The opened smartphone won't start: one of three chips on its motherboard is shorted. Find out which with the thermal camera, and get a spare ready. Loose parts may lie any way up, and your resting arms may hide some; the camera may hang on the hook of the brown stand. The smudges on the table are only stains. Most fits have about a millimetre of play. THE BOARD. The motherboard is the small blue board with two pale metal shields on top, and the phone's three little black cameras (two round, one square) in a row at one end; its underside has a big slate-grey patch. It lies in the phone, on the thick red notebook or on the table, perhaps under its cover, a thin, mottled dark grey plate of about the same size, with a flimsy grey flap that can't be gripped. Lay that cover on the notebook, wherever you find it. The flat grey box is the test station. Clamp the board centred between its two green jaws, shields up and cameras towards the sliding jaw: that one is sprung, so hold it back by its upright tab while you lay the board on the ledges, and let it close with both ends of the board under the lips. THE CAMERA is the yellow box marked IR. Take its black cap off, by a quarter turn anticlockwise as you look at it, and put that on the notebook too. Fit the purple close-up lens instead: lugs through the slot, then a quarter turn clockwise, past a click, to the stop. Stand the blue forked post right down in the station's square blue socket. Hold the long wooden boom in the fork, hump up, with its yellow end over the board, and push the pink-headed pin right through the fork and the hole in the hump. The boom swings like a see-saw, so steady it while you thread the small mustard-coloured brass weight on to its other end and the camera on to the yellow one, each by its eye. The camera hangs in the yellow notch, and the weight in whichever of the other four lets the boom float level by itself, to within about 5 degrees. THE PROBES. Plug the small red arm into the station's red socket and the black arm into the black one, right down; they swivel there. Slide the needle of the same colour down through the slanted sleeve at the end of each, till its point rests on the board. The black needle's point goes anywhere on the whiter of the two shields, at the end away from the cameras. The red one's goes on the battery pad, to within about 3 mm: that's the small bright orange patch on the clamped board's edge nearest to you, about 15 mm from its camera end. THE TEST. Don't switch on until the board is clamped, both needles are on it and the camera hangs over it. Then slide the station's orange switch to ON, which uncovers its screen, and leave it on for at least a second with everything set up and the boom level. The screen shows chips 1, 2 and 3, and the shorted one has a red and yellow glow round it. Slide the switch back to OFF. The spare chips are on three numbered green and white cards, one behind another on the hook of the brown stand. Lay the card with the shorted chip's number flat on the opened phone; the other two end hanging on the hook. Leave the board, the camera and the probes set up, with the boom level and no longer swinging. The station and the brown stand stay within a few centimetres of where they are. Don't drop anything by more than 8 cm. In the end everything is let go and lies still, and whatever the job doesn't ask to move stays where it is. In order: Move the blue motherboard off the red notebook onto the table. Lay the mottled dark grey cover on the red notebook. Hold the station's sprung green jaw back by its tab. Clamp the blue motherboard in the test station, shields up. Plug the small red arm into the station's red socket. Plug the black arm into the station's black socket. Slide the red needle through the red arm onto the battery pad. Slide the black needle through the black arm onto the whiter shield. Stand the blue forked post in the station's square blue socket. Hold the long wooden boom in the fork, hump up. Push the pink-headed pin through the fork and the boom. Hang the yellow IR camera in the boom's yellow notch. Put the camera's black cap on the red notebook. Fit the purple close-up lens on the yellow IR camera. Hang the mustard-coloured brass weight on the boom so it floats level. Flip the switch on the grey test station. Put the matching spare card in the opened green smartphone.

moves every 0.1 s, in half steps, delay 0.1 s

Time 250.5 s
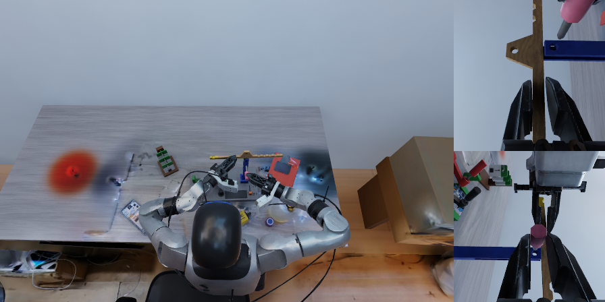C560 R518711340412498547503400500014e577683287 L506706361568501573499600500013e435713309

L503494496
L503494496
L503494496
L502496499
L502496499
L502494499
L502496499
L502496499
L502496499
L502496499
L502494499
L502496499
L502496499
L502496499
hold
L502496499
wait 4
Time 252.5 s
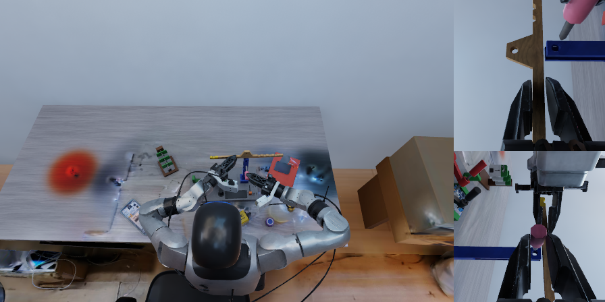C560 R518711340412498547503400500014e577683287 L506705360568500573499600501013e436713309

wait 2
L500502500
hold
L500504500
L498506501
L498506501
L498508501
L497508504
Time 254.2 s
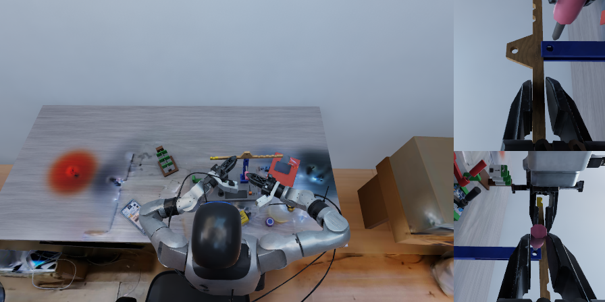C560 R518710340412498547503400500014e577683287 L506707360568500573499600502013e435714309

L498516501
L498514501
L498516501
L500514500
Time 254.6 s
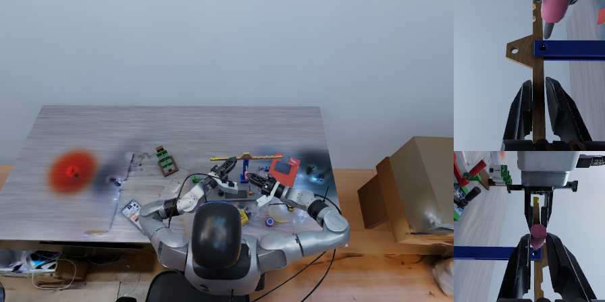C560 R518710340412498547503400500014e577683287 L506709361568500573499600501013e435715308

L500514500
L500514500
L498516501
L500516500
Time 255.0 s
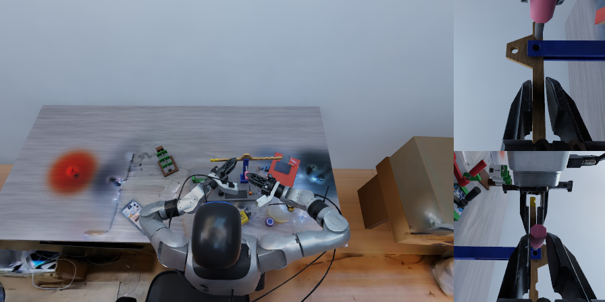C560 R518710340412498547503400500014e577683287 L506711361568500573499600502013e435715308

L500516500
L500514500
L498516501
L498516501
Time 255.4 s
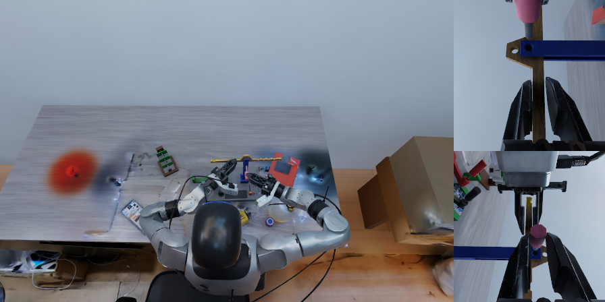C560 R518710340412498547503400500014e577683287 L506713361568500573499600502013e435716307

L499516498
L499514498
L499514498
L500516500
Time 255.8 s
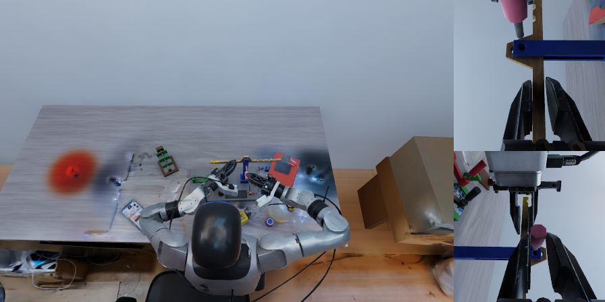C560 R518710340412498547503400500014e577683287 L506715361568500573499600502013e435717307

L500516500
L500512500
L499506498
L499504498
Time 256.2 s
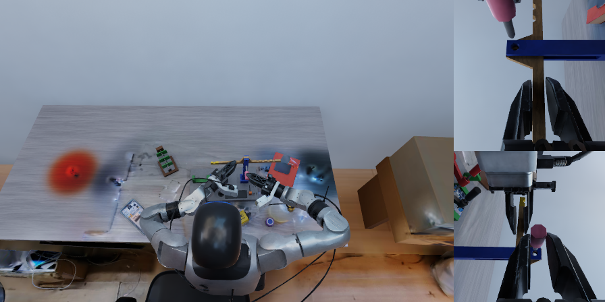C560 R518710340412498547503400500015e577683287 L506717361568499573499600502013e436717306

L499504498
L501504497
hold
hold
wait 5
